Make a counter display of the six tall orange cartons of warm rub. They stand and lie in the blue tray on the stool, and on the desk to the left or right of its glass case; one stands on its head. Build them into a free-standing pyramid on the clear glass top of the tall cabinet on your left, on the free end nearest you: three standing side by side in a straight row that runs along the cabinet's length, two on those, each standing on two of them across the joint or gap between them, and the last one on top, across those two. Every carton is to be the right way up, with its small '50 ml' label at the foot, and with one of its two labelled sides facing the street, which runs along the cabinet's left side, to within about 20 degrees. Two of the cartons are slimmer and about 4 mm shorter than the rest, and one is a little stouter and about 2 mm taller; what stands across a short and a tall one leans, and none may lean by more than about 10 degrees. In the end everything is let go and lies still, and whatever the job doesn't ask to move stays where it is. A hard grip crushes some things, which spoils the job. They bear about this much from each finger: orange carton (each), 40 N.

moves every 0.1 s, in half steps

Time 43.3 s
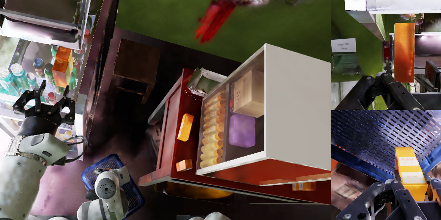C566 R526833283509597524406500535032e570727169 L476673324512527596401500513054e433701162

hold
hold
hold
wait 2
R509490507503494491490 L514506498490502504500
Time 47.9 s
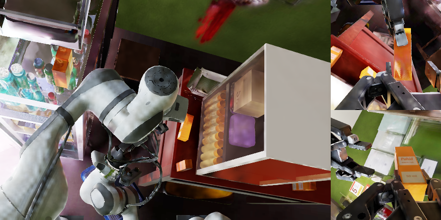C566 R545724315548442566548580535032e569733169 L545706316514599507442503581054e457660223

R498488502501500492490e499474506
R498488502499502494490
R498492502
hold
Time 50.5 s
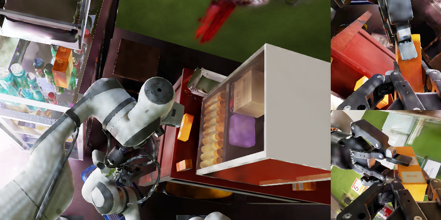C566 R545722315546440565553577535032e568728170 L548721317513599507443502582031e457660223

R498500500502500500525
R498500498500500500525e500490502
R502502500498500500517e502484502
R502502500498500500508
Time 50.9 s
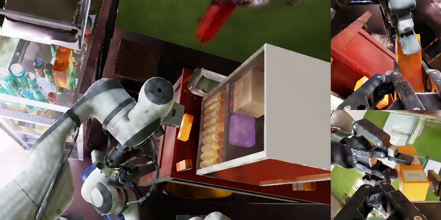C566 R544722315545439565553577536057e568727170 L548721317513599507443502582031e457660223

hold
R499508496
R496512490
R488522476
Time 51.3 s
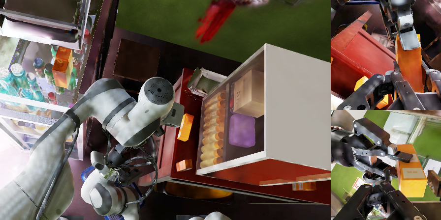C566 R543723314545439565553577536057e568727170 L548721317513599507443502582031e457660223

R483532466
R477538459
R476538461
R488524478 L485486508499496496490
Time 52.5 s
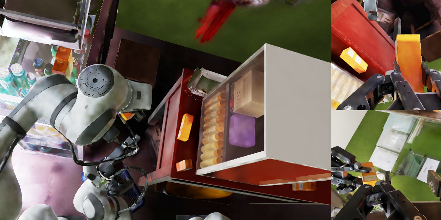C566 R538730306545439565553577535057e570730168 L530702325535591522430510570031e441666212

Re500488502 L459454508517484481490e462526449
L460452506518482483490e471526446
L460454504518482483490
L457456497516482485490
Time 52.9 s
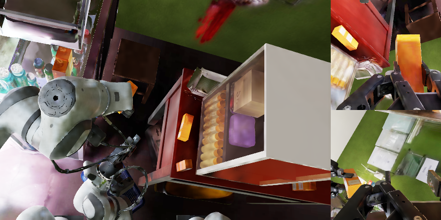C566 R538730306546439565553577535057e570728168 L521691327543582538423511562031e434672202

L453458495514482488490
L454458489513482490490
L455460487513482490490
L453460483511482490490
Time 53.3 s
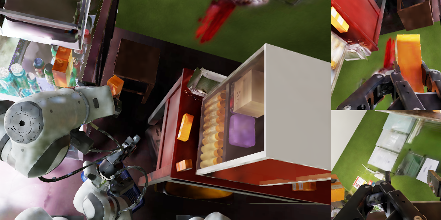C566 R538730306545439565553577535057e570728168 L512682325543574551416513553031e431677192

L451462481509482491490
L450464479509480493490
L450468479511480492490
L445474482513478494490
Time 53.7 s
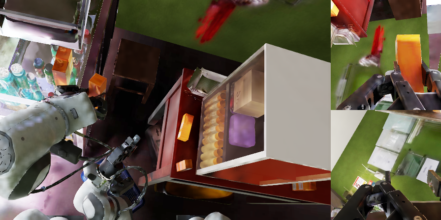C566 R538730306545439565553577535057e570728168 L501673321539568562410514541031e431683182

L441478487516478496490
L439486495518476501490
L439494499519476503490e534524442
L462502502512484502490e526514462
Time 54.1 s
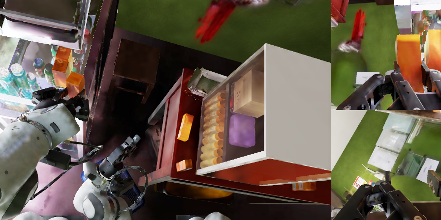C566 R538730306545439565553577535057e570728168 L488670320528559576404509528031e435688171

L470504503510488502490
L473504506511488504490
L463504508511486504490
L470506503509488505490
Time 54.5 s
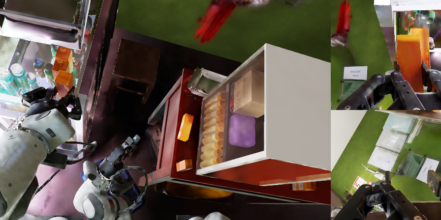C566 R538730306545439565553577535057e569728168 L482671322519555582402505520031e440689166

L480504501507492503490
L484504502506494501490
L486504502504494501490
L484504500505494503490
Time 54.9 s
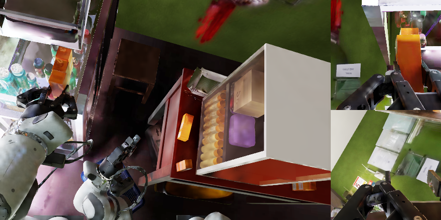C566 R538730306545439565553577535057e569728168 L478671322514552584401502515031e442690164

L486504500505494503490
L486504500504496501490
L490504500
L496500501
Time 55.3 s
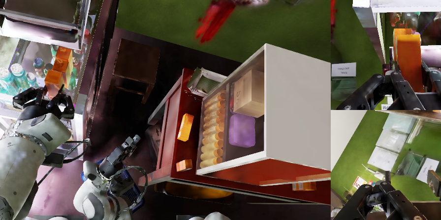C566 R538730306545439565553577535057e570728168 L476672322511551586401500512031e444690162

hold
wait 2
R523494478503504506500 L501510508
R544488459506510511500 L502518514
R557488447506514515500 L504522516
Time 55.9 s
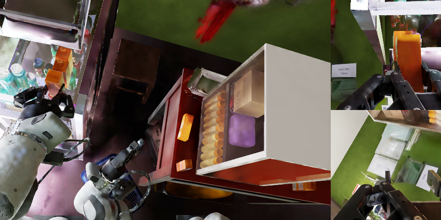C566 R544729301552440561550579535057e571727167 L476674324511551585401500513031e443690163

R555488449506512515500 L504518510
R558490455506514515500 L499516506
R541492467504508512500 L499512504
R539494466504508512500 L498508502
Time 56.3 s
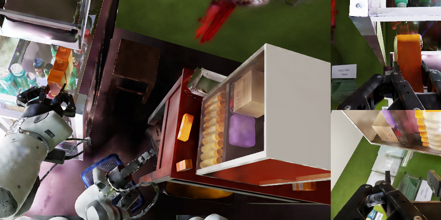C566 R554726293562442554546582535057e575725163 L477677325511551585401500513031e444690163

R550492460504512514500 L498508500
R562492454504514516500 L498510500
R541494467504508512500e519502481 L500508500
R541496467504510512500e519504481 L500506500
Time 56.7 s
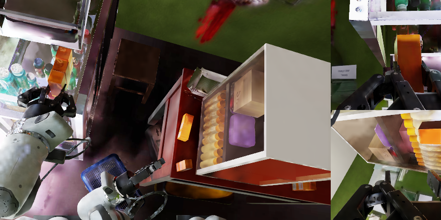C566 R563725285571447546541584535057e579723160 L477678325511551585401500513031e444690163

R551496464504514516500 L498504498
R562492458505516519500 L498506498
R542492469502508514500 L498504498
R544496471502508514500
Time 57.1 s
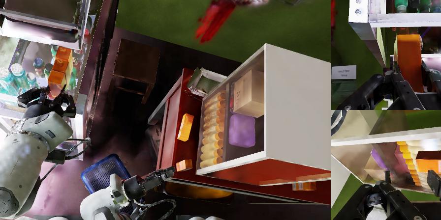C566 R572723278579452538536587534057e582722157 L477679325511551585401500513031e444690163

R553496465505512517500
R567492459505516521500 L500502500
R539496476502508514500
R539496478502510516500e515500490 L500502500500498500522
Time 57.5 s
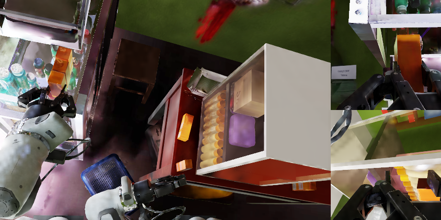C566 R582722272587461530529590534057e586719155 L477679325511551586401500513031e444690163

R552496472505514521500e515500490 L498500498500498500522
R556492471505514521500 L500500498500498500522
R556492471504512524500 L502500500500500500514
R562494468504514528500 L502502500500500500505
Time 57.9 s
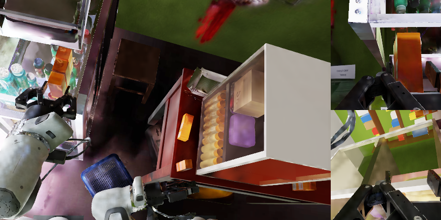C566 R592721266594473519519592535057e588718154 L476679325511550586401500512054e444690163

R550494480504510524500
R548496482504510526500
R557498475507514531500
R567492475506514540500 L499496492
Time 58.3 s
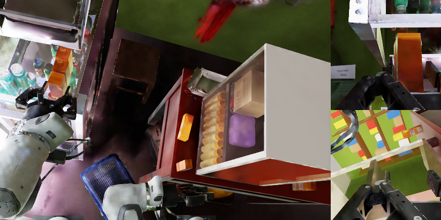C566 R606719260600495507502593538057e593714153 L477679325511550586401500512053e444691162

R564492480506512538500 L498492486
R560498481506510538500 L495480468
R558498485506510540500 L495470456
R553500490506506540500 L496460446
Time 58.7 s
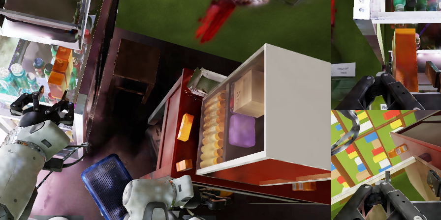C566 R618718256597522498480588543057e598710151 L475674319510550586401500512053e443695160

R551500492506504540500 L495456444
R549502492504504540500 L521484464496510501500
R548502495504502542500 L544512483496520501500
R544504499506502542500 L566532494496530499500
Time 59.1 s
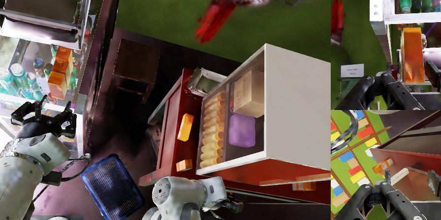C566 R627718255587549496458578547057e604709149 L481672312517551584402500520053e439699159

R544506499506500540500 L563528488498530498500
R542508500506498540500 L560528483498530498500
R541506502508496541500 L562530484500530498500
R539506504508494541500 L563530486502530498500
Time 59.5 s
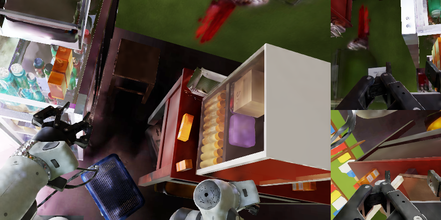C566 R636718255569572499438560551057e610709147 L494678309535552578409501541053e429704163

R539508504508494539500 L563530486503530495500e461522522
R537510506508492539500e550500486 L561532487503528495500
R535510507510490539500e554502486 L559532487503528495500
R535510507510488541500 L561534487503528495500
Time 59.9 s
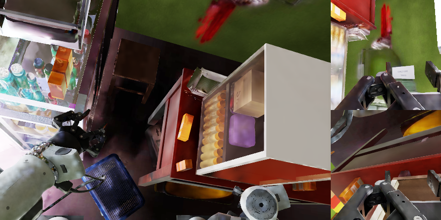C566 R643720256546588506422537550057e617709145 L506684307551549571418501558053e422708168

R537510506510488539500 L563532486503528495500
R537508506512488537500 L561534489503526495500
R538510508514488536500 L557536489503524495500
R540512508516486536500 L557538491502524498500
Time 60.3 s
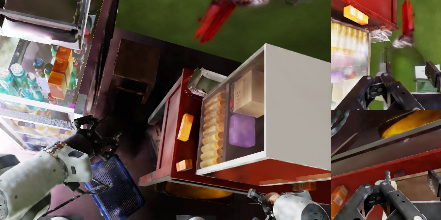C566 R651721257520597516412510546057e625713142 L518692304564546561430502572053e414710176

R540514508515484534500 L559538489500524500500
R540514508515484534500 L557536491500522500500
R540514508517484534500 L556538495500522502500
R546516509521482531500 L556540495498522502500
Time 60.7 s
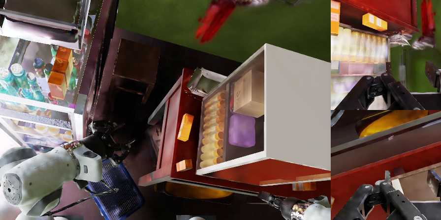C566 R658724258497596526408487538057e630717141 L529699302572546552441501581053e410709184

R548516507525482529500e503526493 L558538495497522505500e490466556
R550520507526482526500e487524494 L558536495497520505500e495462557
R555524504528484524500 L556538495497520505500
R557528503531484519500 L558536493499520504500
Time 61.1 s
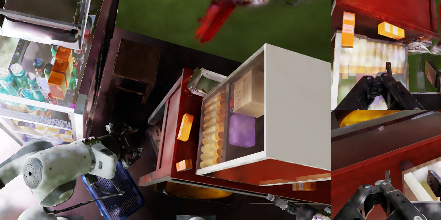C566 R671728258473586543410462520057e630723139 L542708300577550538455501589053e409701197

R560530507535484517500e491526495 L559534491496520503500
R562530507538486508500e475522498 L559532491496518503500
R565532500538490500500 L555532489498518502500
R536522498524496498500 L533518493500512500500
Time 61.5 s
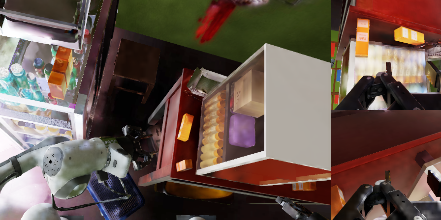C566 R683734258465572560411455503057e627728139 L553715298581552527467502594053e409695210

R533520505526496496500e472508502 L535520491500512500500
R548518511533498489500e466496503 L542528485500514500500
R563526502538502484500 L559540477498518498500
R551522500538504482500 L559538477499516496500
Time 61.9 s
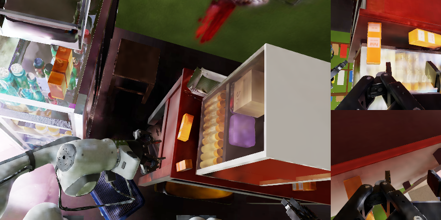C566 R694738258471560575407463494057e620731139 L562721294583552519477502597053e411692221

R548512509533506479500e464528504 L547540475502514498500
R550510510533508479500e459504508 L542542473502512498500
R545508503527512478500 L538542470502510498500
R531502503526510482500 L532536473502508498500
